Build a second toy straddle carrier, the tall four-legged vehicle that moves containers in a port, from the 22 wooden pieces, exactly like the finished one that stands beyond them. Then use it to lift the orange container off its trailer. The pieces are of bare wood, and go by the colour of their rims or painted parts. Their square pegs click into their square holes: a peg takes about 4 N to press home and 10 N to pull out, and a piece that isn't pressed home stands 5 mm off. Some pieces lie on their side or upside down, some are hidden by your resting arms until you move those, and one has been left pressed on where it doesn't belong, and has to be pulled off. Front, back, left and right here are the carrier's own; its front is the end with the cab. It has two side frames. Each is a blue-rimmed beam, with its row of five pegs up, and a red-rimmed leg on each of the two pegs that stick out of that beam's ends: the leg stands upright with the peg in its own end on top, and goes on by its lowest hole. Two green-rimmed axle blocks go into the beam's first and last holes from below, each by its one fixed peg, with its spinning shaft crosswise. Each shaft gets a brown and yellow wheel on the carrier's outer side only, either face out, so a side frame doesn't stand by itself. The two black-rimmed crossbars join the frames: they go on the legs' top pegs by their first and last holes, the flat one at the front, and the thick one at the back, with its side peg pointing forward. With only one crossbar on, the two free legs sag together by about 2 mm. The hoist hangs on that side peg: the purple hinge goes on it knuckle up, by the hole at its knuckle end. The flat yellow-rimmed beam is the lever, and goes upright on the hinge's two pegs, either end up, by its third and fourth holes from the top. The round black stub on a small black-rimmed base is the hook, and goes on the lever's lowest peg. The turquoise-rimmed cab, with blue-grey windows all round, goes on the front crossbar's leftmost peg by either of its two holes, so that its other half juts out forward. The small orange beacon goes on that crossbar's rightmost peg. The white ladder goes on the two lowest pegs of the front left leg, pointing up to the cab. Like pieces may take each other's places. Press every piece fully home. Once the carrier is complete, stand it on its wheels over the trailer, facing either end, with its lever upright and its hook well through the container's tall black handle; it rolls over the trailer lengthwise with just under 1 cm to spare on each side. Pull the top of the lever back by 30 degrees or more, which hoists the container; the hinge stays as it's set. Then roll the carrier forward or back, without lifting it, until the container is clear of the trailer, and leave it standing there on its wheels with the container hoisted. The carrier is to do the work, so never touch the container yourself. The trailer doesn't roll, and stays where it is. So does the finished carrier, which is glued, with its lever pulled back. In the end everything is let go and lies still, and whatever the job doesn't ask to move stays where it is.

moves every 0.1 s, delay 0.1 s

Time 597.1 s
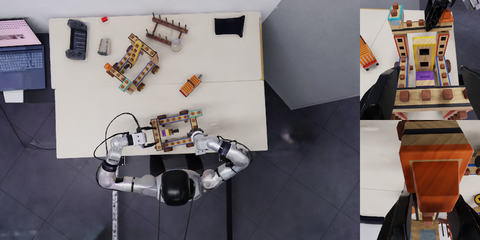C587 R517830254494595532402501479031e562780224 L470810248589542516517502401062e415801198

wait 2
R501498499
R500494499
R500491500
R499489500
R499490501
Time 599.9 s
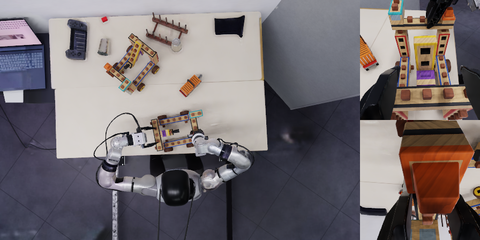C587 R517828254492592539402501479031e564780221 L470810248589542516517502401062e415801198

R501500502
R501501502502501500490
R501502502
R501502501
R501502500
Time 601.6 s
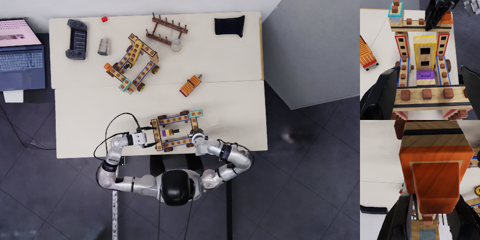C587 R517831254492591542402500481031e564781222 L470810248589542516517502401062e415801198

R501502500
R501502500
R501502500
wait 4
R501501498
R501501496
R500502496498500499490
R500503496497499499490
R501502497497500499490
R501503497496500499490
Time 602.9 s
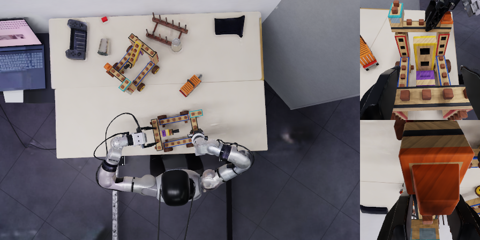C587 R517831254492591542402501480031e564781222 L470810248589542516517502401062e415801198

R501503496496500499490
R501503495497500499490
R501503495
R501503494
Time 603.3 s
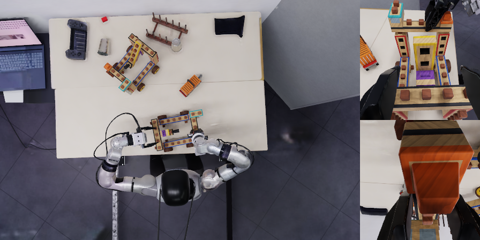C587 R517831254493591541402501481031e564781222 L470810248589542516517502401062e415801198

R502503494
R502503493
R501504494496499499490
R501505496495499499490
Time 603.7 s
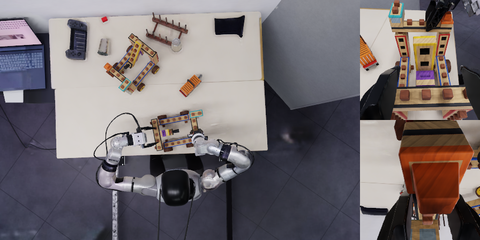C587 R517831254493591541402501481031e564781222 L470810248589542516517502401062e415801198

R501504497496499499490
R501504498496499499490
R501504497497500500490
R501504497497500500490
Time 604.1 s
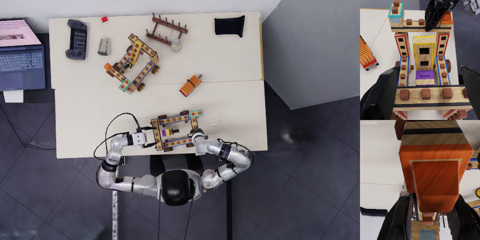C587 R517831254493592540402501480031e564781222 L470810248589542516517502401062e415801198

R501504496
R501504496
R501504496
R501504496
R501504496
R501504496
R501504496
R501504496
R501504496
R501504496
R501504496
R501502497500499500490
R500499497503499501490
R500500497503498500490
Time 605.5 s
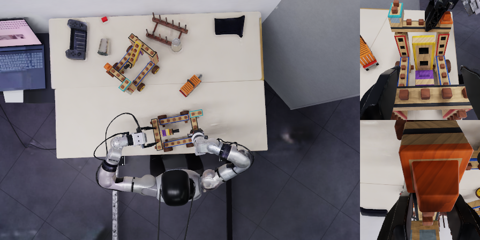C587 R517831254492591541402501480031e564781222 L470810248589542516517502401062e415801198

R500500498
hold
hold
hold
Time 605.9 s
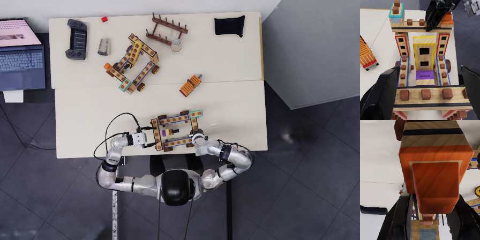C587 R517831254492591542402501480031e564781222 L470810248589542516517502401062e415801198

hold
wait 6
R500500499
R500500497
R500501498498500500490
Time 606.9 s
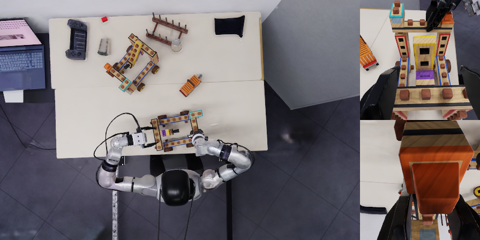C587 R517831253492590542402501479031e564781221 L470810248589542516517502401062e415801198

R500502498
R500502499497500499490
R500502498497501499490
R501503498497501500490
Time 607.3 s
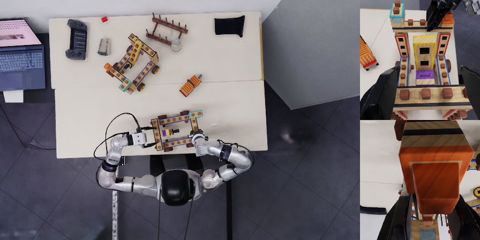C587 R517831254492591541402501479031e564781221 L470810248589542516517502401062e415801198

R501503497497501500490
R501503496
R501503495
R501503495
R500503495
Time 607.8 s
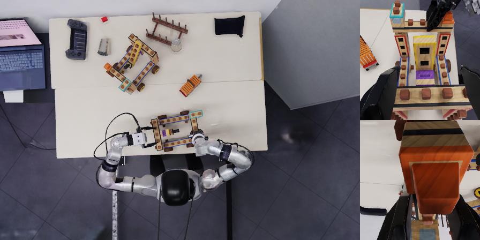C587 R517831253492591540402501480031e564781222 L470810248589542516517502401062e415801198

R500503497497500499490
R500504498496500499490
R500504499496500499490
R500503500
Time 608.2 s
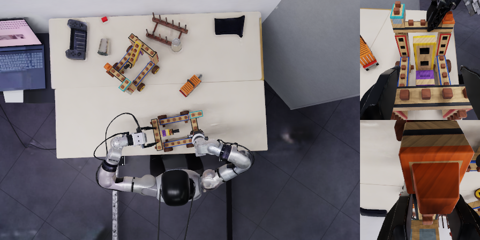C587 R517831253493592539402501480031e564781222 L470810248589542516517502401062e415801198

R500503500
R500502499
R500502499
R500502499
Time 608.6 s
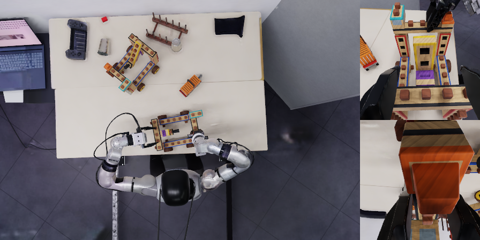C587 R517832253493592538402501480031e564781222 L470810248589542516517502401062e415801198

R500502499
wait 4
R501506497498500500490
R502510495497499499490
R502512494496499498490
R503512494496499498490
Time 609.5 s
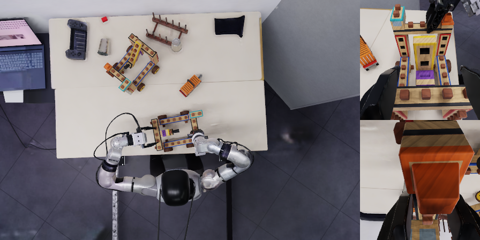C587 R517833253493593537402500481031e564781223 L470810248589542516517502401062e415801198

R502509494497498498490
R502509494497498498490
R503509494497498498490
R503508494497499498490
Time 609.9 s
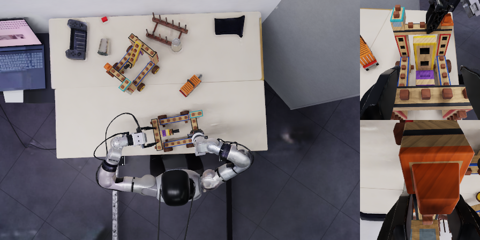C587 R517833253493593537402500481031e564781223 L470810248589542516517502401062e415801198

R502505497498499499490
R501501499500499499490
R501500500
R500499500501499500490
hold
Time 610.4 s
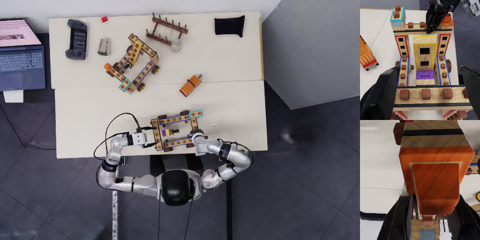C587 R517833253493593537402500481031e564781223 L470810248589542516517502401062e415801198

hold
hold
hold
L488505502500500499489
L476510504501500498489
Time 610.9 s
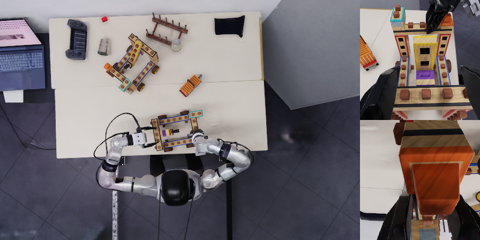C587 R517833253493593537402500481031e564781223 L468811248590541515516500401055e415802198

L462522512502499495494
L457529518503500494500
L466542524503499493500
L476552528502499494500
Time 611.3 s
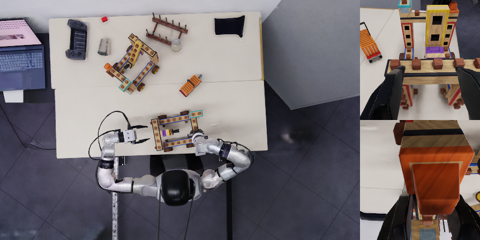C587 R517833253493593537402500481031e564781223 L457820254593533516517501401052e415808199

L492553525501499495500
L503548523501498497500
L507535515
L508525511501499500500
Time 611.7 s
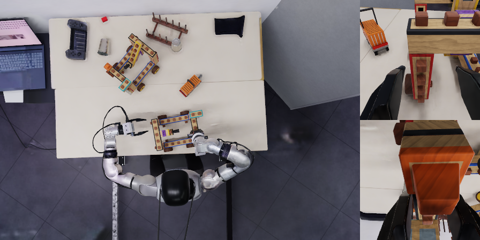C587 R517833253493593537402500481031e564781223 L457838262595526518519499402052e418820206

L504512506
L502505502
hold
L502500499
